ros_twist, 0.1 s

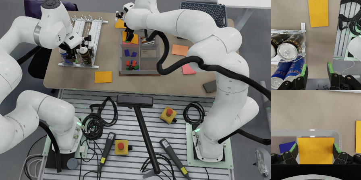R 537 96 70, -3 37 -93, 100 7 0, 75. L 290 337 190, 0 0 -100, -99 -11 0, 46. Camera -281 -1 1082, 41 2 -91, 6 -100 1

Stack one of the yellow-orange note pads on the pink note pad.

right_twist: {linear: {x: 0.000, y: 0.000, z: 0.000}, angular: {x: 0.00, y: 0.00, z: 0.00}}
right_gripper: {position: 0.067}
left_twist: {linear: {x: 0.000, y: 0.000, z: 0.000}, angular: {x: 0.00, y: 0.00, z: 0.00}}
left_gripper: {position: 0.046}
